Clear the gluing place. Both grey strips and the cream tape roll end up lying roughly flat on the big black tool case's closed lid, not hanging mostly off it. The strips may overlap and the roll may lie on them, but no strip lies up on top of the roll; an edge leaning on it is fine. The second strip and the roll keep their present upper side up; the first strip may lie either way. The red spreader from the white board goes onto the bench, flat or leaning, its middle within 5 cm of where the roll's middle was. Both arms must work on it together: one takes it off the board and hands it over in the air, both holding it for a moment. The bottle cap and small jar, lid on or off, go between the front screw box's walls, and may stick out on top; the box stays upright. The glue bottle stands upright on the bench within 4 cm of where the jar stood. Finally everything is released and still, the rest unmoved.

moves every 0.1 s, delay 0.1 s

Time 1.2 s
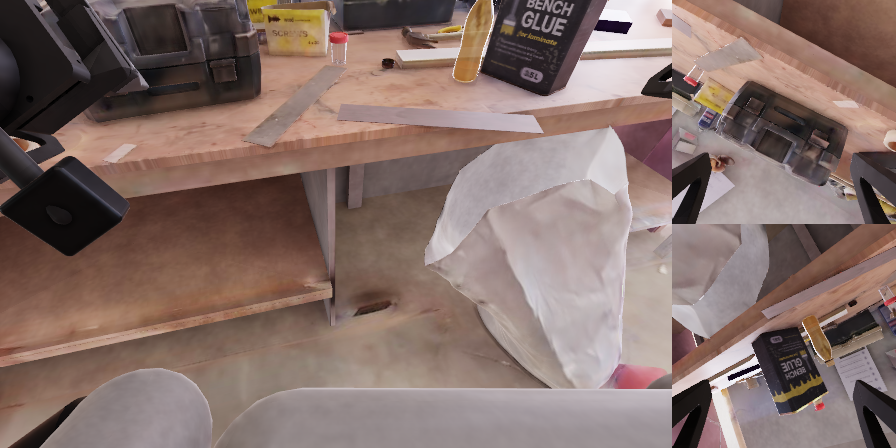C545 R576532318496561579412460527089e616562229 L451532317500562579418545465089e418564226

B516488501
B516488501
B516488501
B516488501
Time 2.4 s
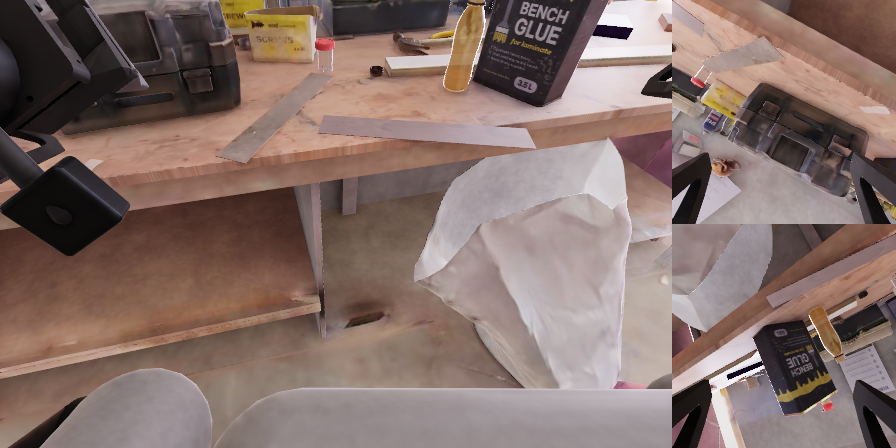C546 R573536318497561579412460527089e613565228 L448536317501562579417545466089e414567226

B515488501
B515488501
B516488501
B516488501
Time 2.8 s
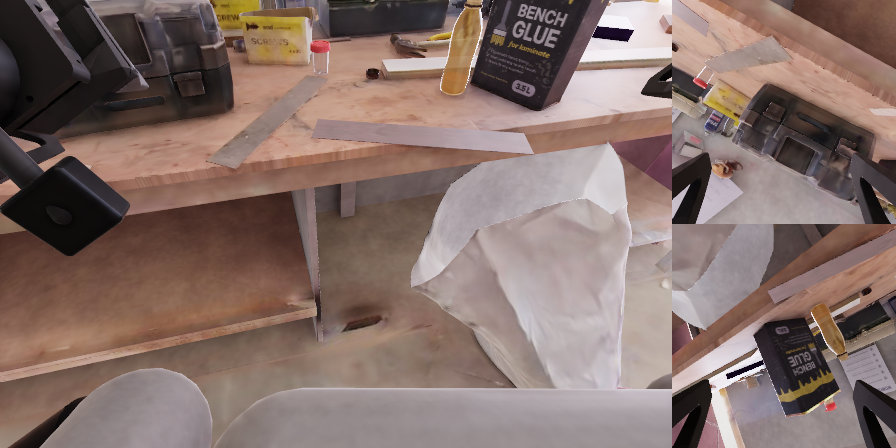C545 R575532319497561579412460527089e615562229 L450532318501562579418545465089e416564227

B516488501
B516488501
B515488501
B515488501
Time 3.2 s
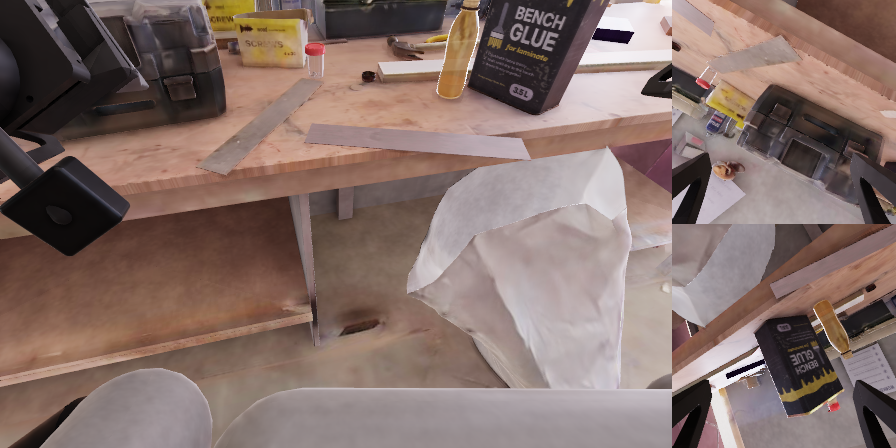C546 R576533317497561579412460527089e616562227 L451533316501562579417545466089e417564225

B515488502
B515488502
B516488501
B516488501
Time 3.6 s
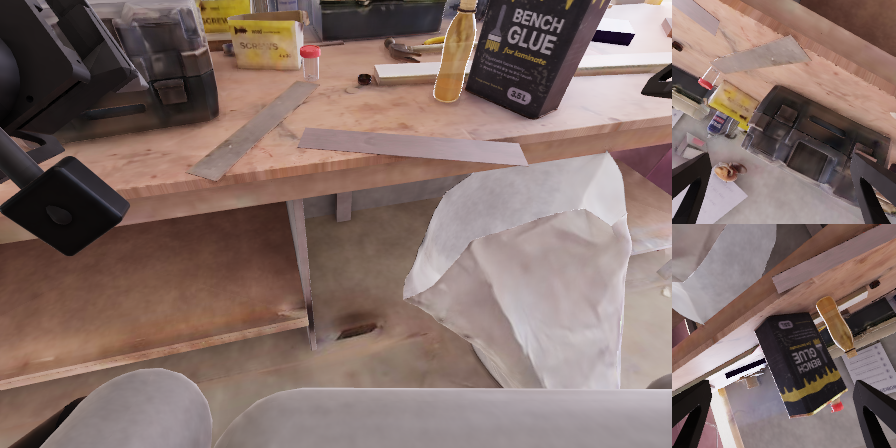C546 R575534315497561579412460527089e615563226 L450534314500562579418545465089e416565223

B516488501
B516488501
B515488501
B515488501
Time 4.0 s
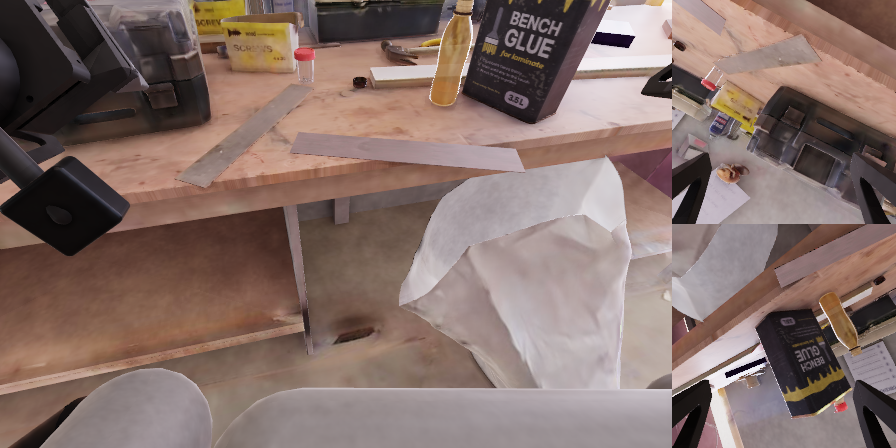C546 R575533316497561579412460528089e614562226 L450533317501562579417545466089e416564226

B515488501
B516488501
B516488501
B516488501
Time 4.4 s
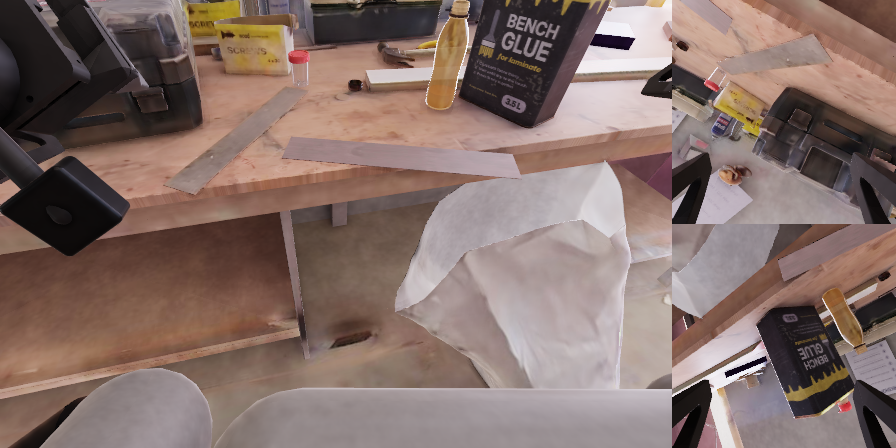C546 R576536317497561579412460527089e616565227 L451536316501562579417545466089e417567226

B515488502
B515488502
B515488501
B516488501
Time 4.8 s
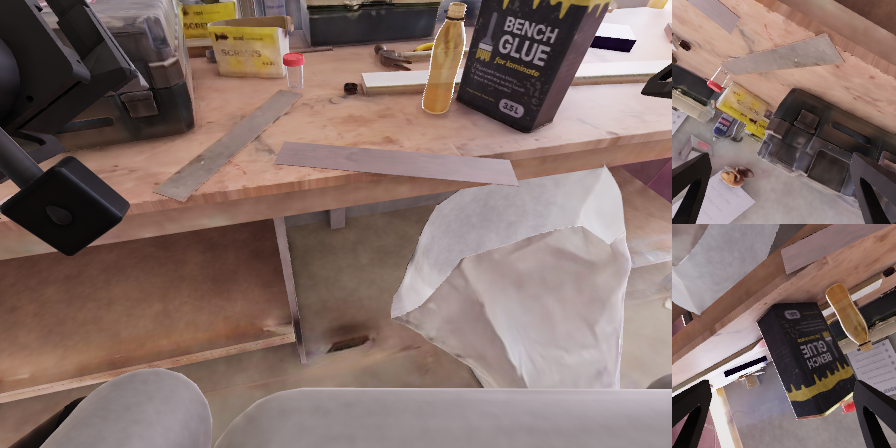C545 R575535316497561579412460527089e616564227 L451535316500562579418545465089e417566225

B516488501
B516488501
B516488501
B515488501
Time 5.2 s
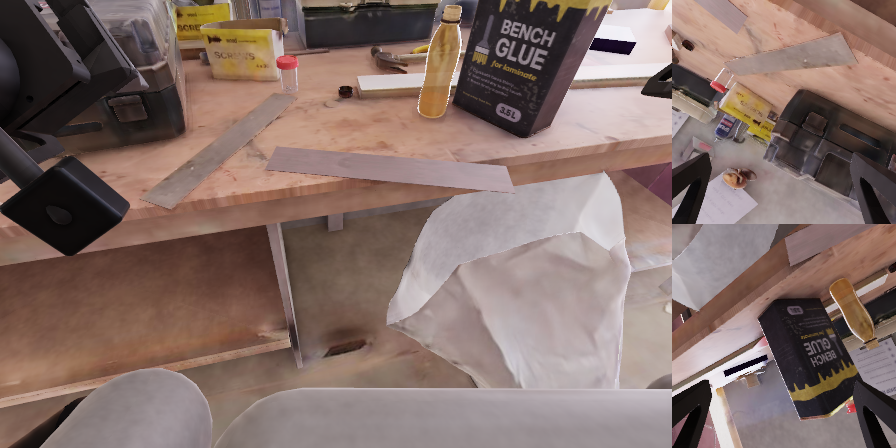C545 R574532318497561579412460527089e614561228 L449532317501562579417545466089e415563226

B515488501
B515488501
B515488502
B516488502
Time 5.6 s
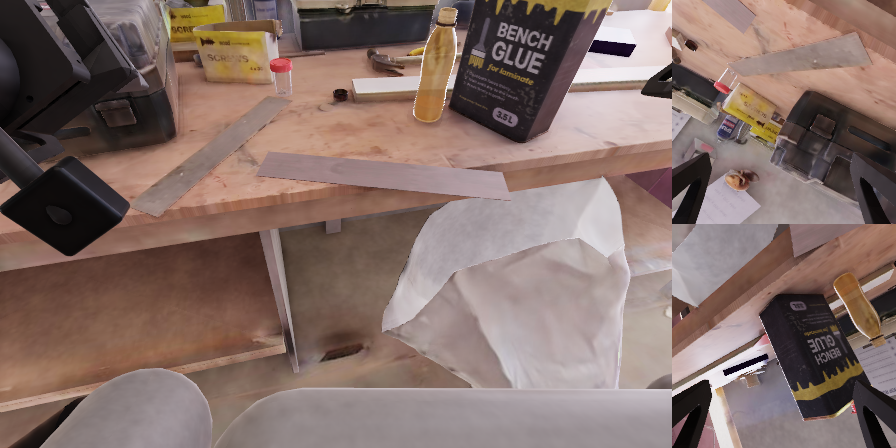C545 R576537316498561579413460528089e615566226 L451537317502562579417545466089e416568227

B516488501
B516488501
B512491501
B508494501
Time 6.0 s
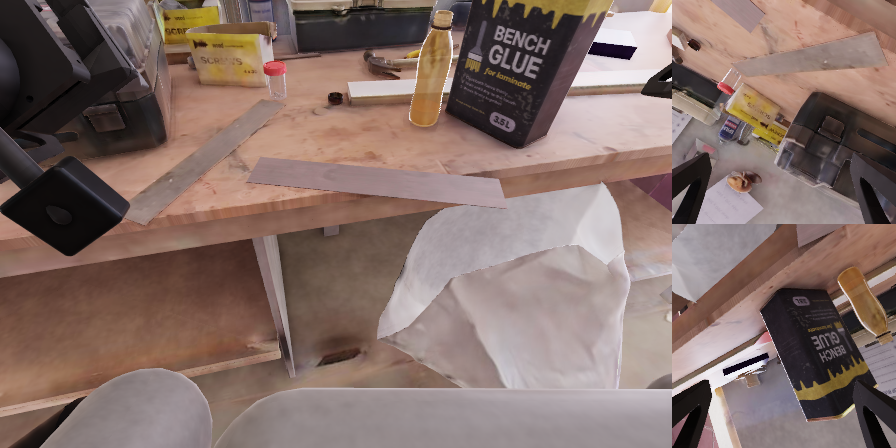C546 R576537315498561579413460528089e615566224 L451537315501562579417545466089e416568224

hold
hold
hold
hold
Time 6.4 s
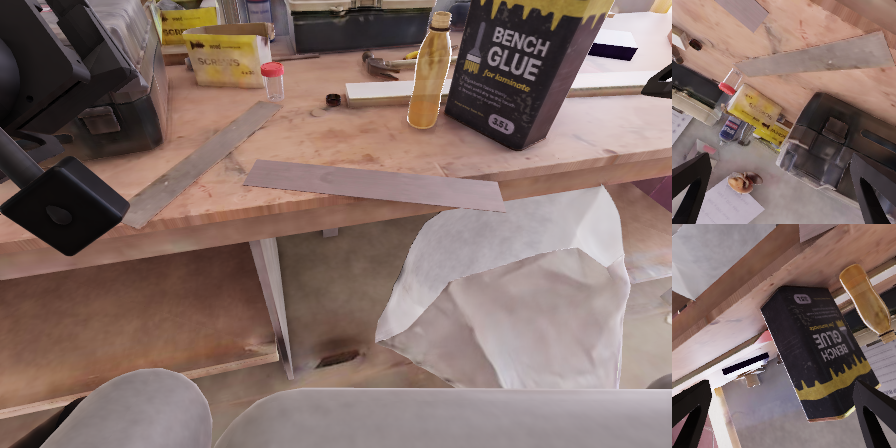C545 R575537321497561579412460528089e615566231 L450537321501562579417545466089e415567231

R505491511503497505500 L510503507495503495500
R509482521506493511500 L519506514489505490500
R512478528504490514500 L525508518486506489500
R510478528502489512500 L524506518487506490500
R505485521500492507500 L517504512491504493500
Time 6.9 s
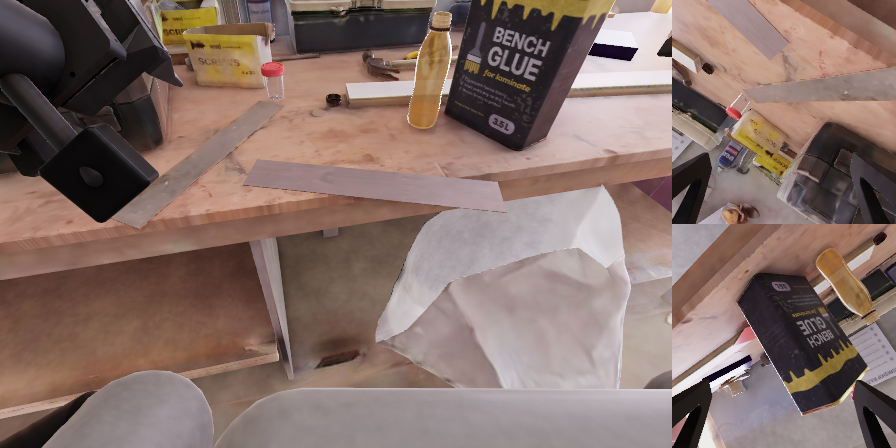C545 R579532329481556581417447517089e617564235 L457540326513571569421550464089e412562236

R506486521497492505500 L518504511491503494500
R508485526495490506500 L522505514489503493500
R508487525495492507500 L520504514490502494500
R507485522493492504500 L521504512490502494500
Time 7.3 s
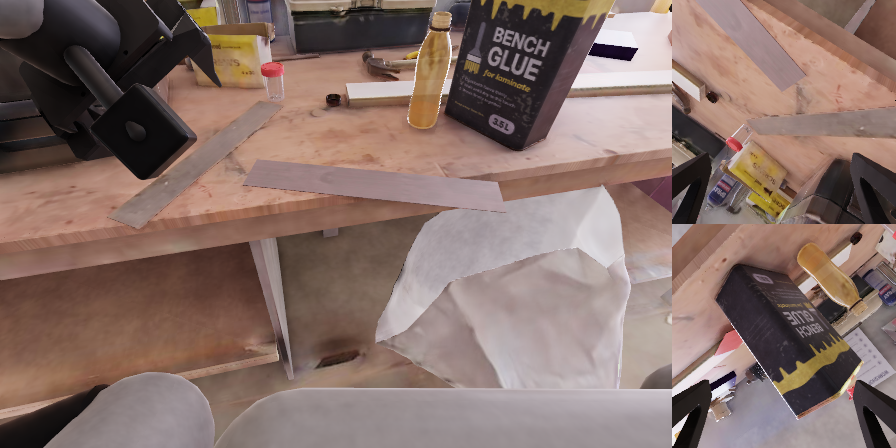C545 R583527339467558575421440511089e621556245 L464543332522579557424551459089e409555244

R510483524489492503500 L524505514488501493500
R512485523490496502500 L519505512489500494500
R510484518489497500500 L524505511488500495500
R515482519485498500500 L527507514485498493500
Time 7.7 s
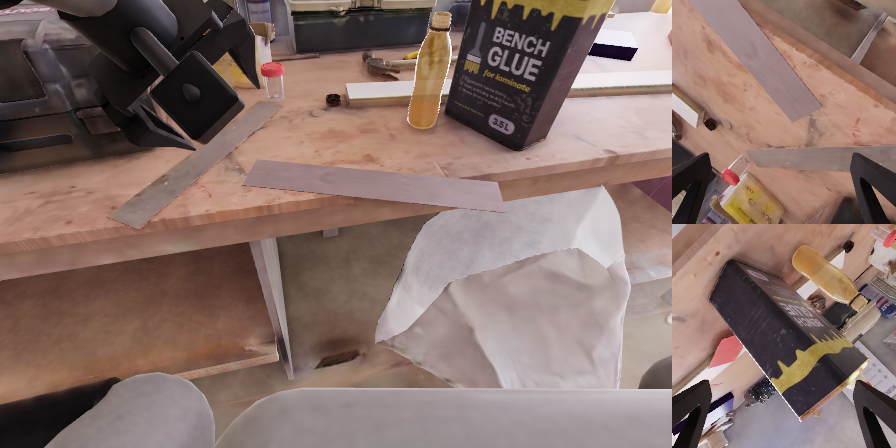C545 R587522348458565563423438513089e622543256 L472545336529585543429549451089e409546253

R520480520483502499500 L531510515483497494500
R516479514484503498500 L532511512483496496500
R515478509485505497500 L531511511484494496500
R517479507485507497500e483427501 L530512509484493497500
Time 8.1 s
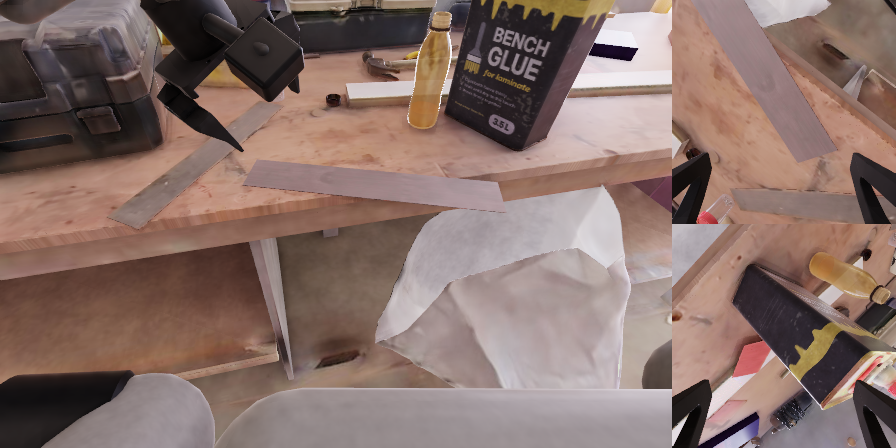C545 R595517355460579546424443531089e618526266 L483550342535591524436542435089e410536264

R515473502487508496500e471418498 L530514508484491498500e513466526
R512463500488509496500e448408505 L530514507485490498500e516465526
R513462500489511495500e445416510 L530511506487489500500
R514471501488513493500e453432513 L531511505487489501500
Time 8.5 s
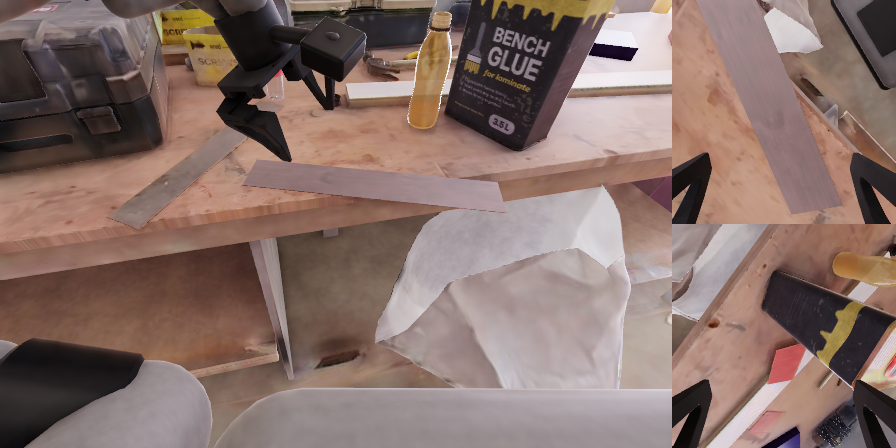C545 R602513356464588532428453550089e608500268 L494556345536593508449527419089e416525275

R512478502487513494500 L531513506487488502500
R511481502489513496500 L529513506488487502500
R509487501492507499500 L517507502492492501500
R505492500495502500500 L507500501496497500500
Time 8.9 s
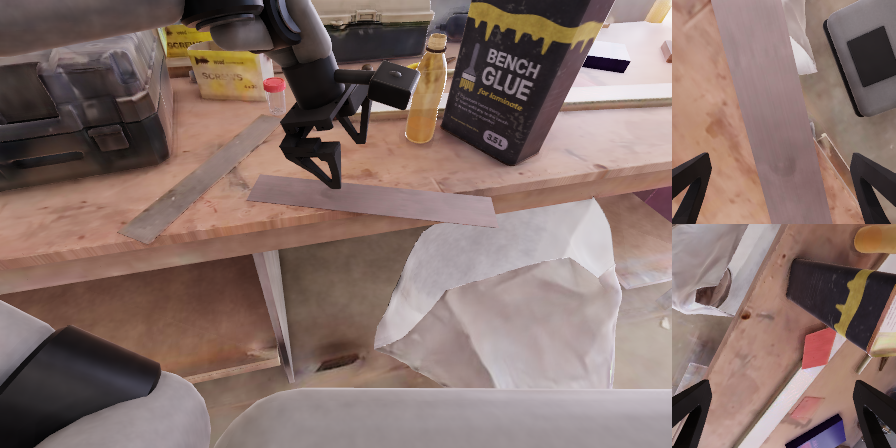C546 R608512353475594523434466567089e599487268 L508568342534594500463513408089e427517279

R506492500495504500500 L508501503496494501500
R508493500493507499500 L514507505495491502500
R508493500492508499500 L516511502495492503500
R506492499494507499500 L512507503496493502500e518476515
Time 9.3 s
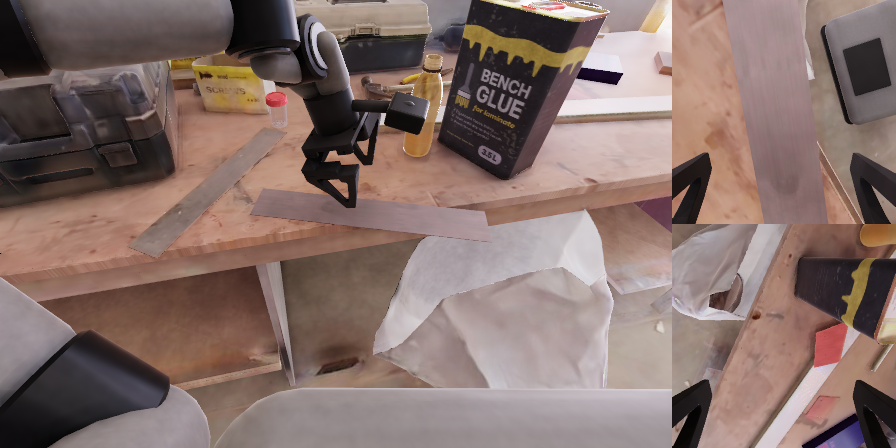C545 R604512351476595518439471574089e592482267 L506572342532595498471508405089e425512283

R505492499495506499500e500485501 L508505503497494502500e516475512
R505495499495505499500 L505503504499495503500
R504494500496505500500 L505501503500496503500
R503494500496504500500 L504502503500496503500
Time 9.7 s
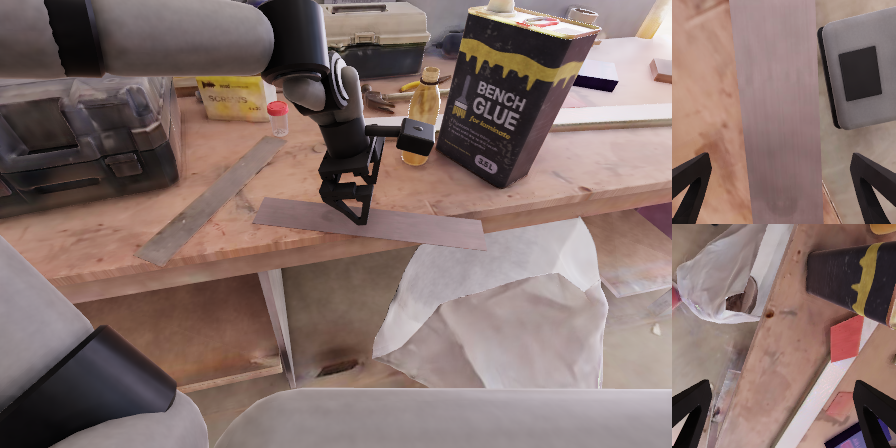C545 R609521351479597514445477581089e594488269 L511586344529596496478503402089e433516290

R503495500496505500500 L505503501499496503500
R503495500496505500500 L505505501498495502500
R502496500497504500500 L503504501499497501500
R501498500 L502501499
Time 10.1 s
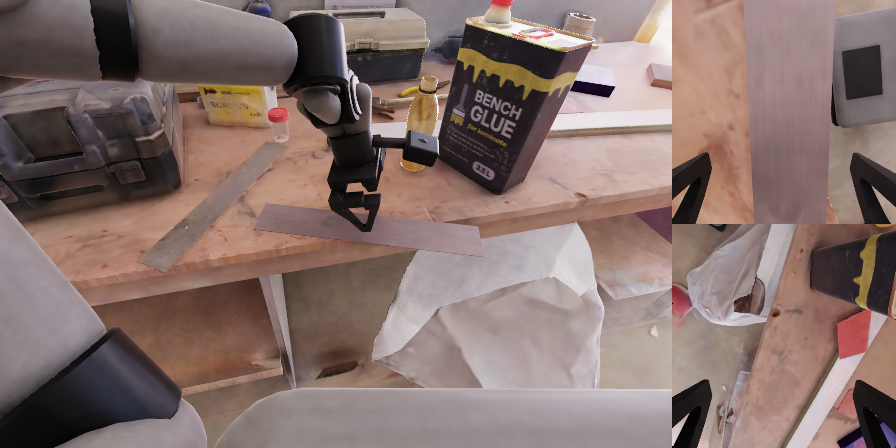C546 R610522351480597511450481585089e593487269 L513591344526597497483501401089e437516292

L501499500e503494500
Le503495500
hold
L500498501
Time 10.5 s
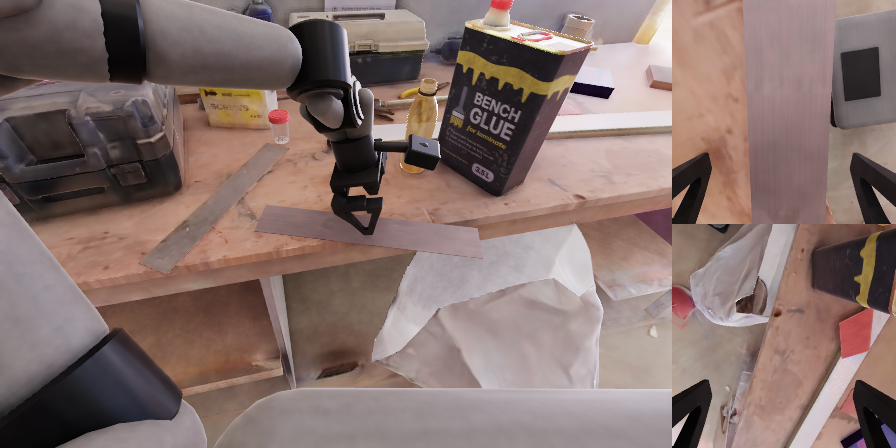C545 R612522353481598510451481585089e594487272 L515591347526596497484501401089e439515295

hold
hold
hold
hold
hold
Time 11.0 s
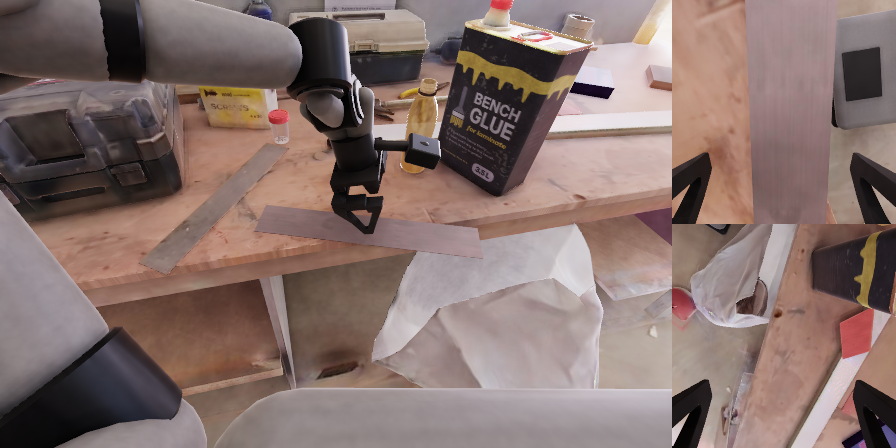C545 R612522353480598510451482585089e594487272 L515591347526596497484501401089e439515295

hold
L500502499
L499505498
L499507496
L499508497
L500509498
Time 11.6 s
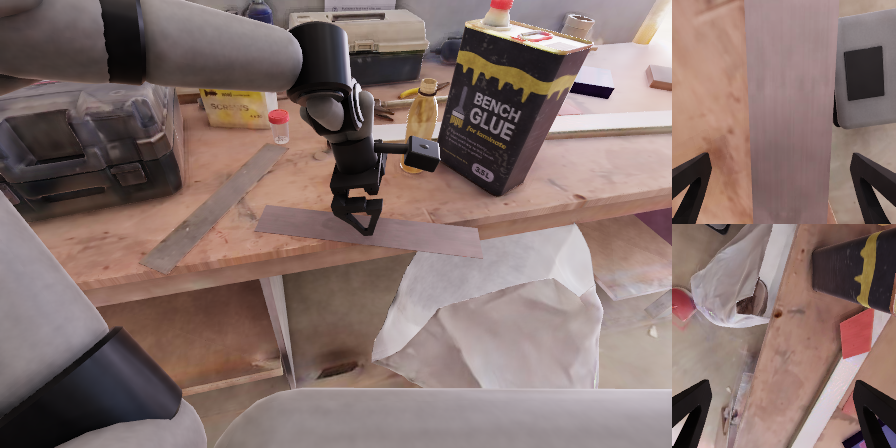C545 R612522353480598510451482585089e594487272 L515592347526597498484502401089e439515295

L499508498e503497502
L500508498e504496502
L500507498
L501503500
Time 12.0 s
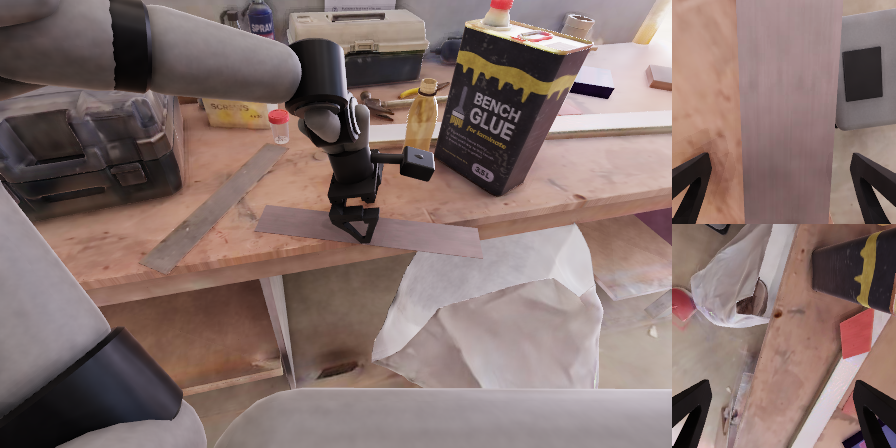C545 R612522353480598510451482585089e594487272 L514596346526596497485501401089e440515296

L501504499
L501506499
L500506499
L499508499
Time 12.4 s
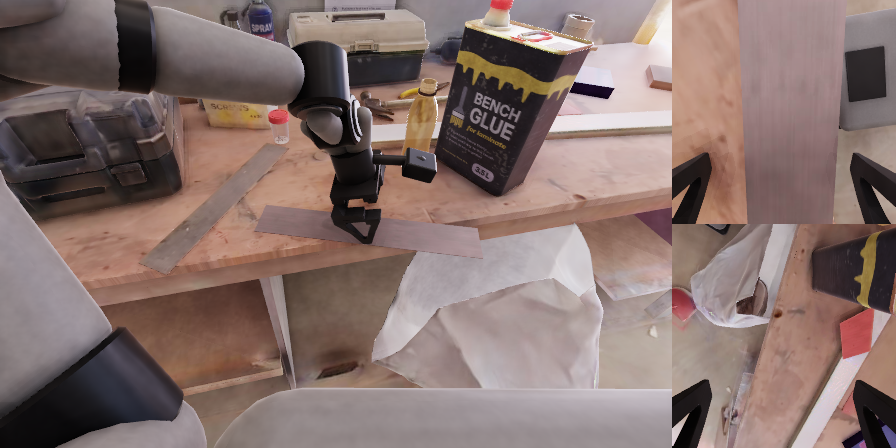C545 R612522353480598510451482585089e594487272 L515597347526596498484502401089e440516296

L499509499
L500508499
L500507499e504498503
L500508499e504498503
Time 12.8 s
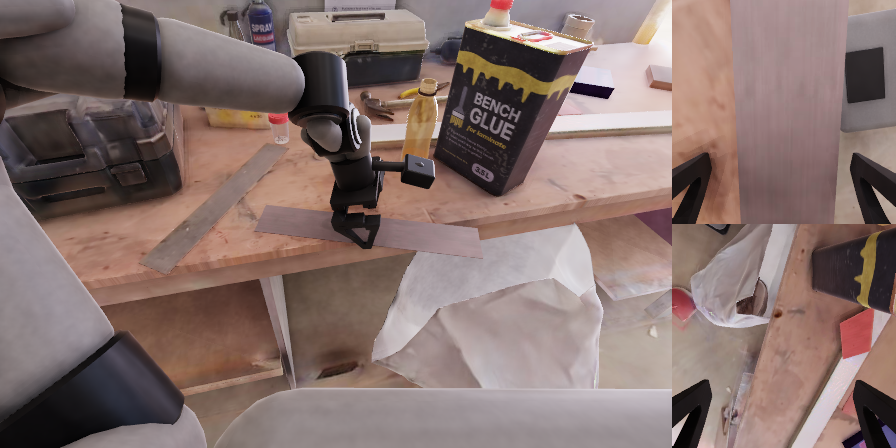C545 R612522353480598510451482585089e594487272 L515599346527596497484502401089e440517297

L500500500
L500500500500500500500
hold
hold
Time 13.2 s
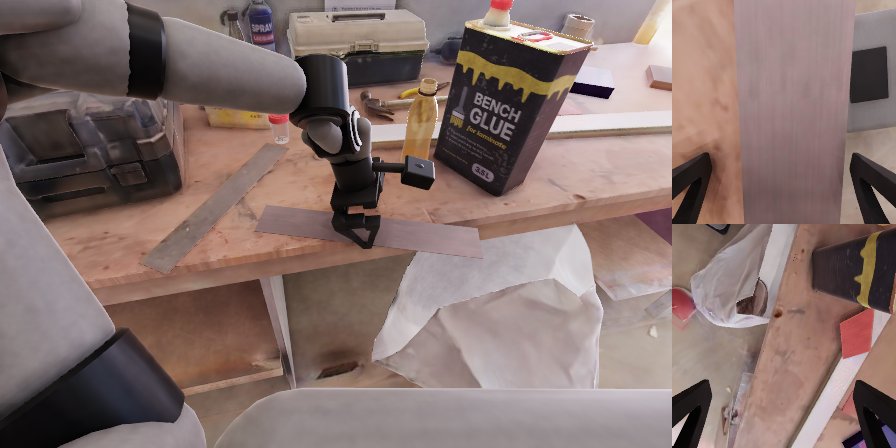C545 R612522353480598510451482585089e594487272 L515600347527596498484503401089e441516297

L500501499500500500460
L500501499500500500460
L500500499500500500460
L500500499499500500460
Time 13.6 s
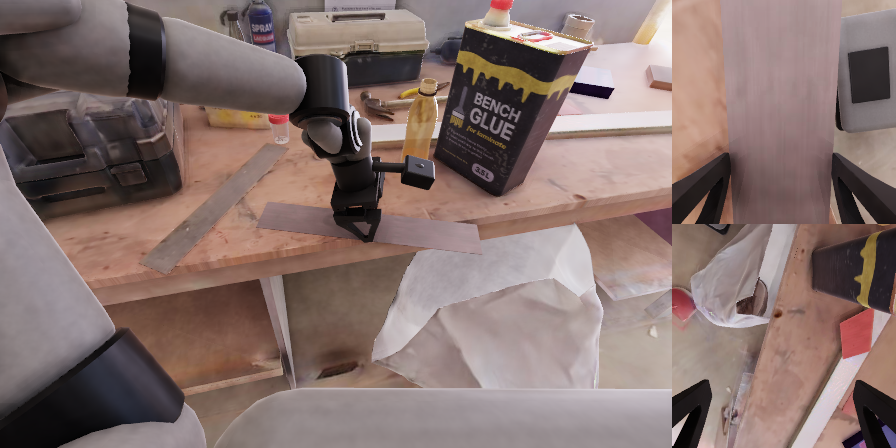C545 R612522353480598510451482585089e594487272 L515600347527596499484503401064e441516297

L500500499499500500460
L499500499500500500460
L500491499
L500483499
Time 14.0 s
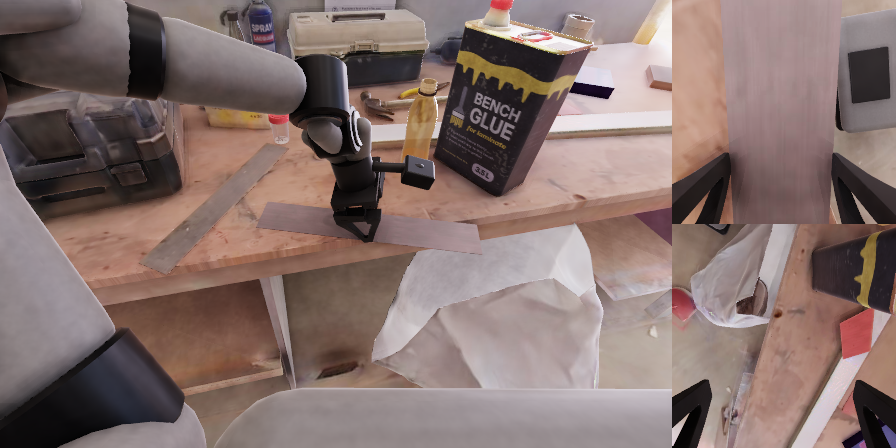C545 R612522353480598510451482585089e594487272 L515600347527596499484503401064e441515297

L500476499
L500471502
L501480501
L500490501
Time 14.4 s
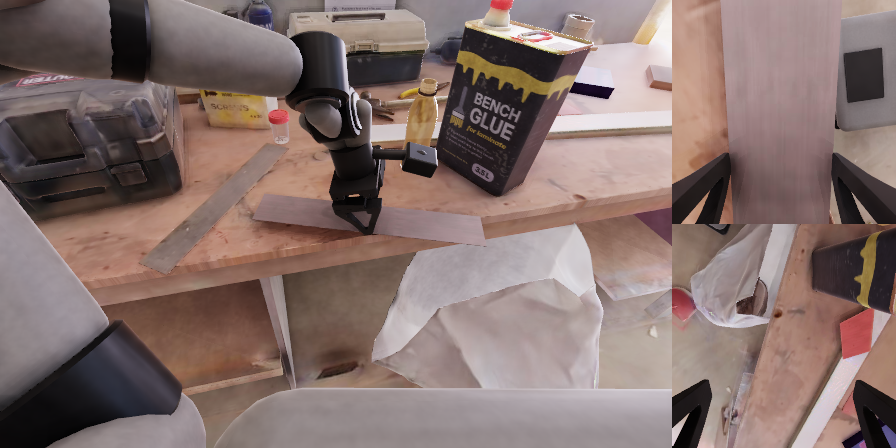C545 R612522353480598510451482585089e594487272 L515594347527596498484502401064e440513295

L500496500
L500496500
L500496500
L500496500
L500496500
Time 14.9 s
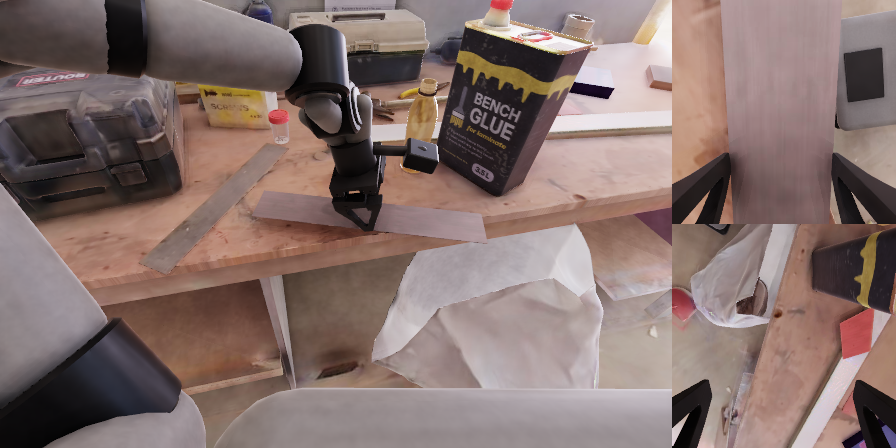C545 R612522353480598510451482585089e594487272 L515593347527596498484502401064e440512295

L500497500
L500497501
hold
hold
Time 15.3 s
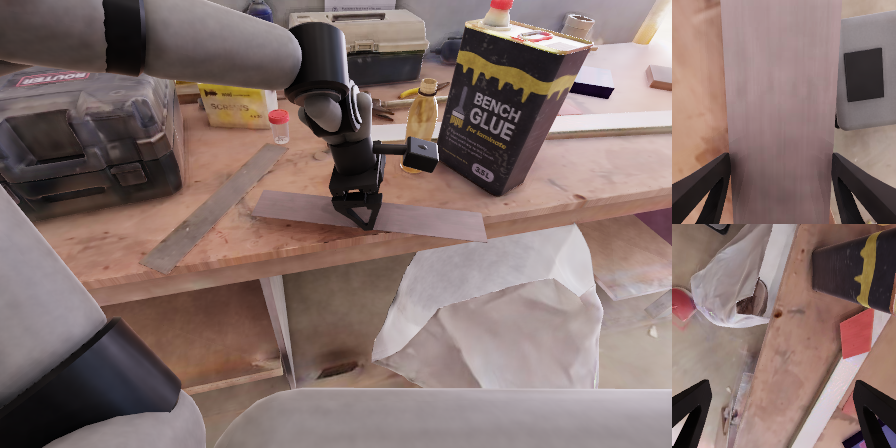C545 R612522353480598510451482585089e594487272 L515592347527596498484502401064e440512295

L492489500501495502490
L484479500502490504490
L473471502504486507490
L464469504504485510490
L464472506503485512490
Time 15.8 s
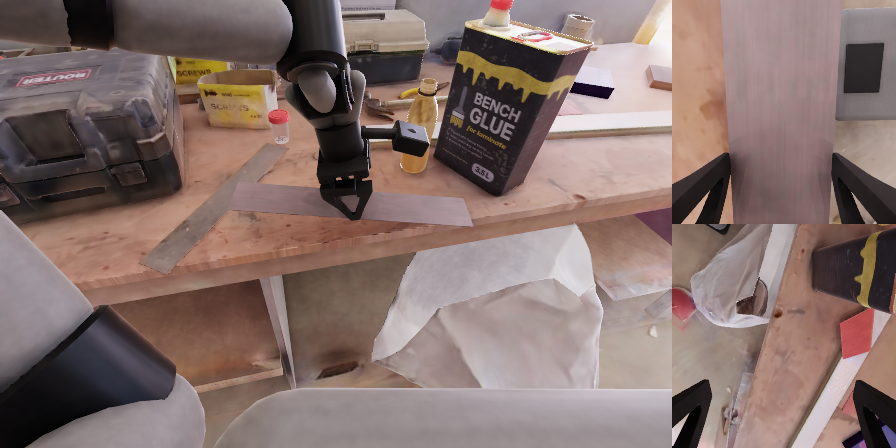C545 R612522353480598510451482585089e594487272 L507584346519598503499503400064e439508291

L467475508503486513490e504485493
L467481508501487513490e507487497
L468483511501488513490
L480486510502492509490
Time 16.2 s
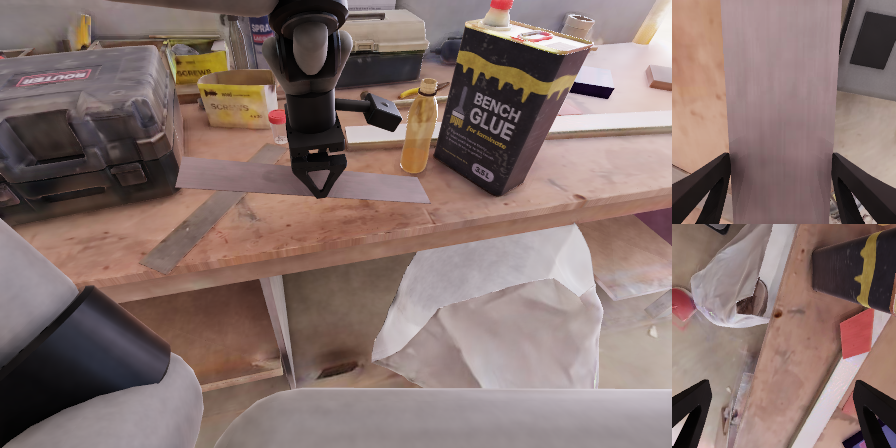C545 R612522353480598510451482585089e594487272 L493575348501600507518506402064e439502287

L477488509502494506490
L470488508500495506490
L463485510501494507490
L478488506502496504490e494498495
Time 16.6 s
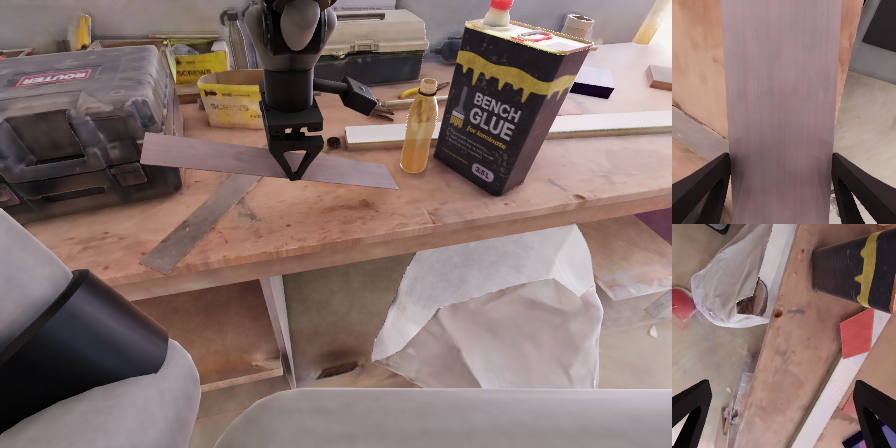C545 R612522353480598510451482585089e594487272 L483571352490599507526509404064e441497286

L477490505e489501492
L470491504500498500490
L462489505500497501490
L478488505
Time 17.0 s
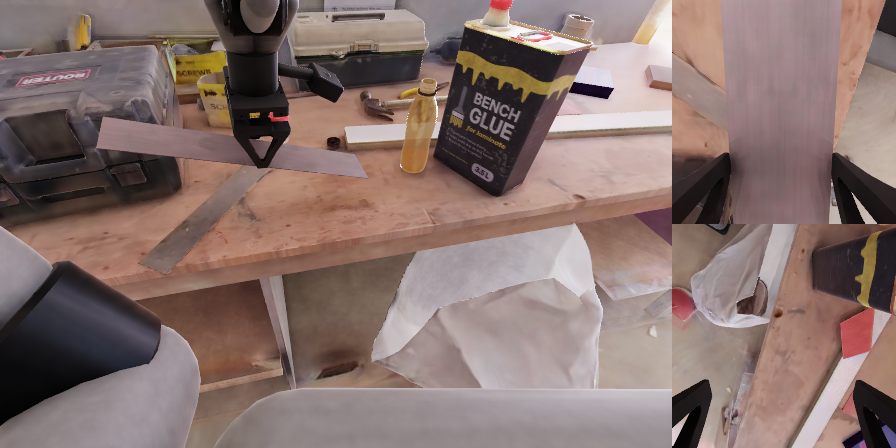C545 R612522353480598510451482585089e594487272 L471567353487599507531511405064e437496282

L478489504
L470490502500500499490
L463487503
L477489503
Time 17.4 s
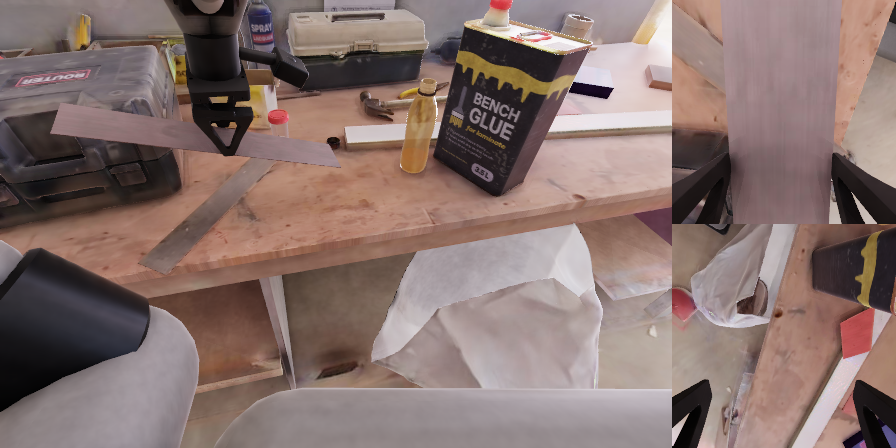C545 R612522353480598510451482585089e594487272 L460563355488599507532511406064e433495277

L478490502501500499490
L470491501
L463488503501499498490
L478490503e487507490
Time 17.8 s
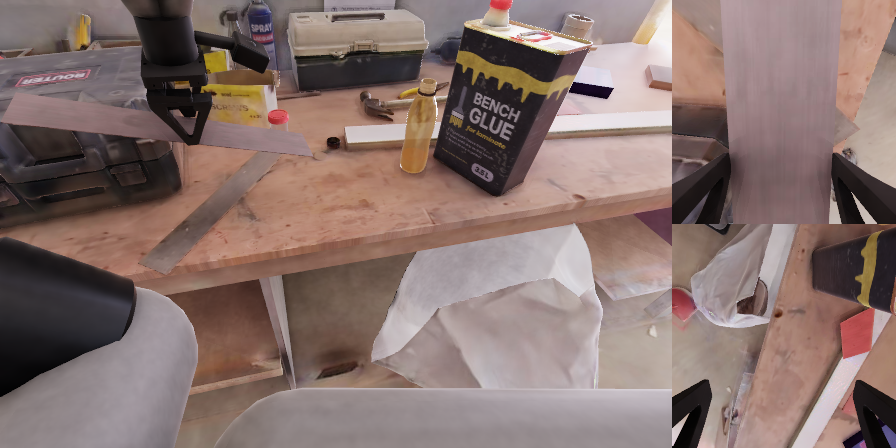C545 R612522353480598510451482585089e594487272 L449559355489599507532510406064e428496271

L478489502501501498490e487508490
L470489501500501497490
L462487502501499496490
L477490503
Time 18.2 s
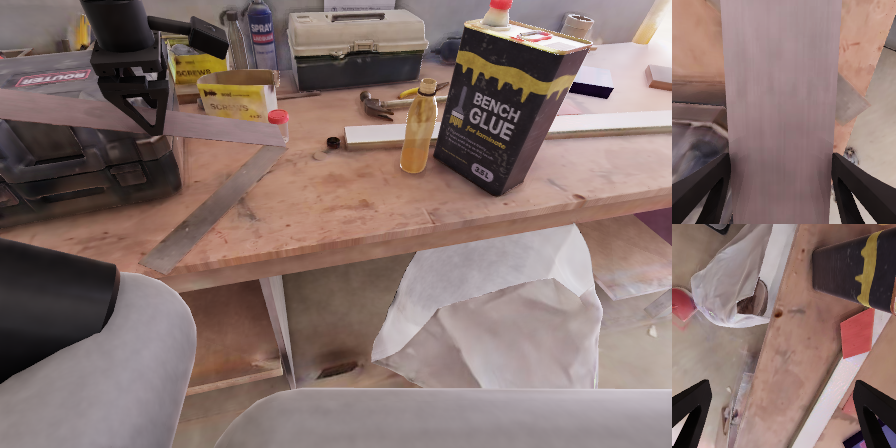C545 R612522353480598510451482585089e594487272 L438556355493600507532509406064e423499267

L477489503501501498490
L469489501500502497490
L461486502501500496490e495500490
L477491501e501493494
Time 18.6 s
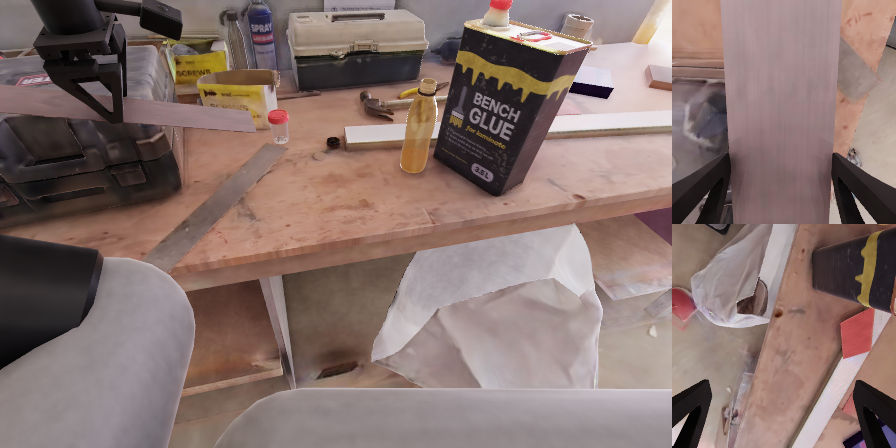C545 R612522353480598510451482585089e594487272 L427552356498600507532507405064e419501263

L477489501501500498490
L471486502501502497490
L461486501501500495490
L475494500500500497490e503495500
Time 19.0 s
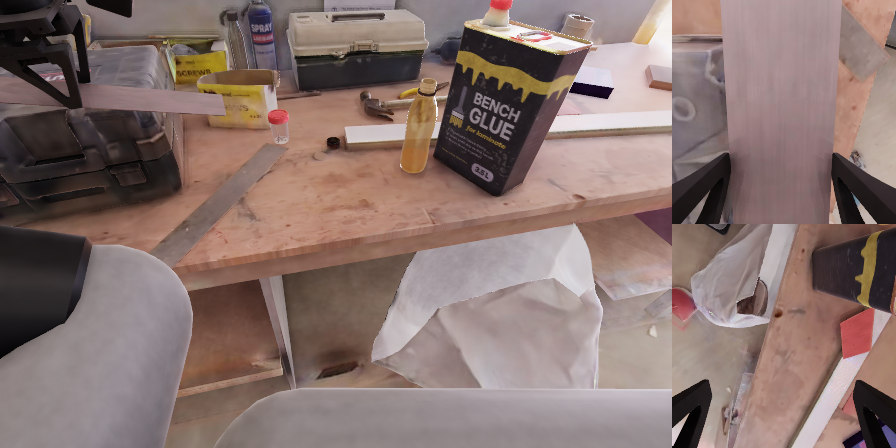C545 R612522353480598510451482585089e594487272 L416547356503600508531507405064e419501261

L476494500500501497490e505492502
L470488501500502497490
L461486501500500495490
L477498499499500496490
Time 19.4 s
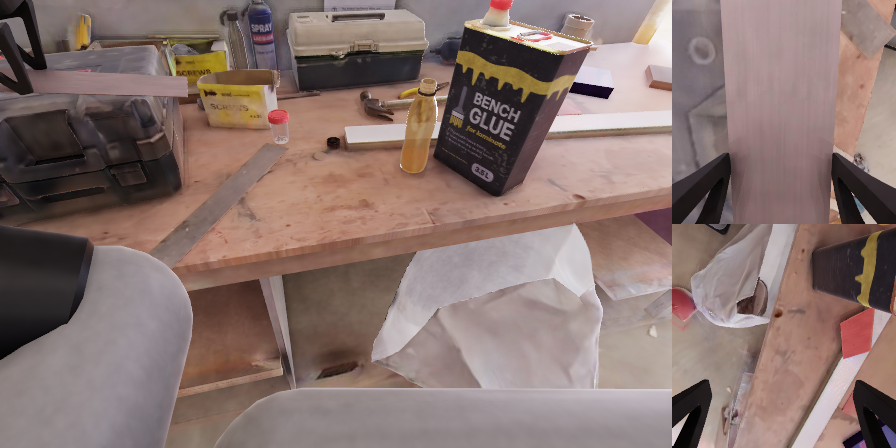C545 R612522353480598510451482585089e594487272 L405542356509599509530506405064e419501262

L477502498498501495490e504499511
L474497499498502495490e507499516
L468494499499499497490
L478501499498501497490
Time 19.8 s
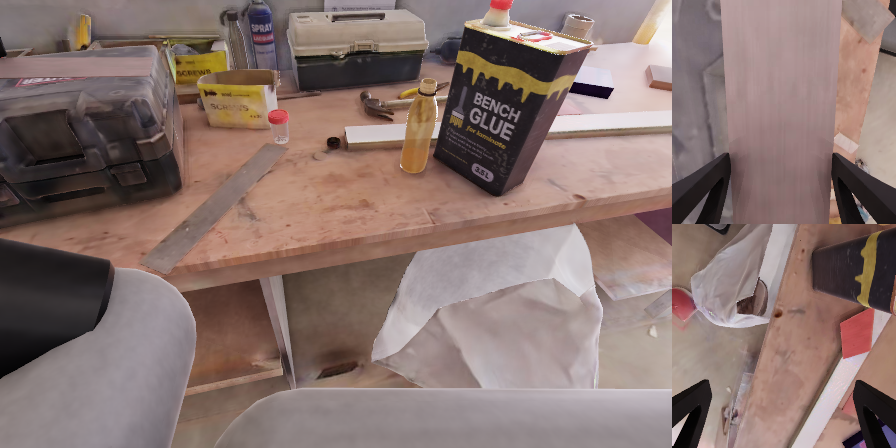C545 R612522353480598510451482585089e594487272 L394539356516598509529504404064e420502267

L487502499498501497490
L488501499498500498490
L489499499
L488498500499500500490
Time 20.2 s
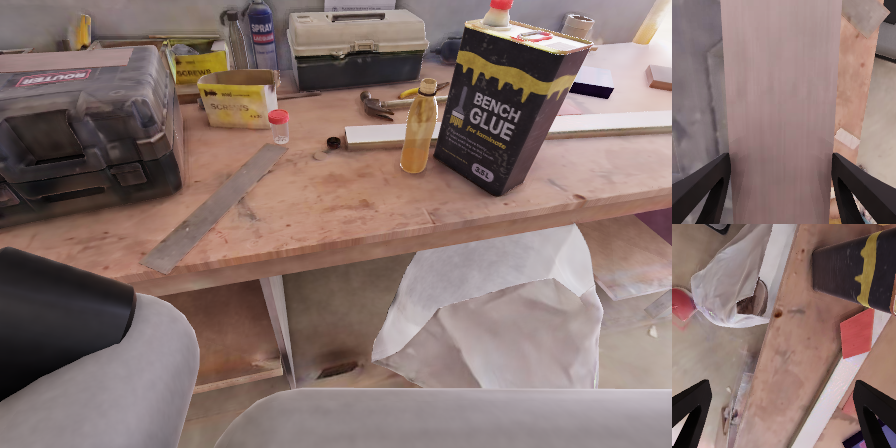C545 R612522353480598510451482585089e594486272 L389538356522597509527502404064e423502273

L492499501e512491517
R501497499 L492499500499501498490e507488515
R500497500 L491498499
R500498499 L494496501
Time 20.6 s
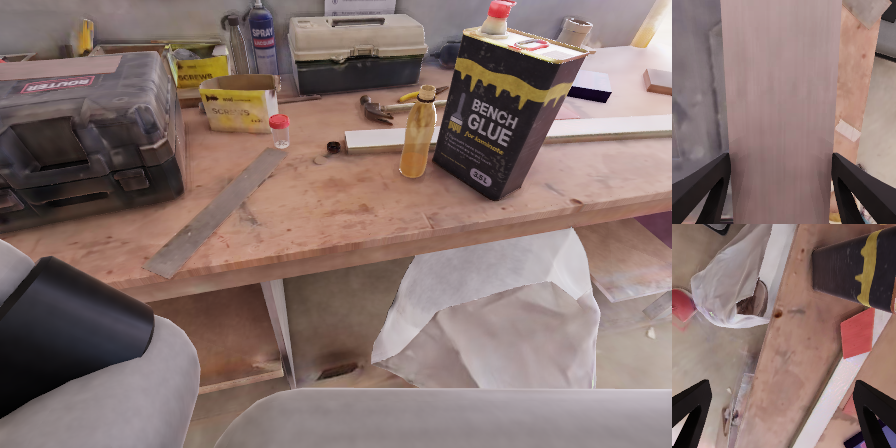C545 R610529352480598509452482586089e591489270 L383544354523597508527502404064e424505277

R500498500 L492496499499500499490
L496498500
hold
R499503500
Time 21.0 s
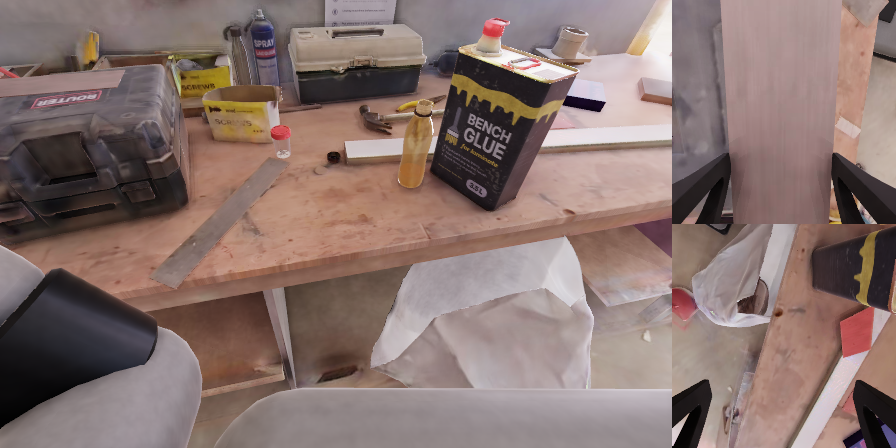C546 R612534351480598510451482585089e593489270 L384549352524597507527501404064e426509277

R500506499
R500504499 L499502499
hold
Re501503500
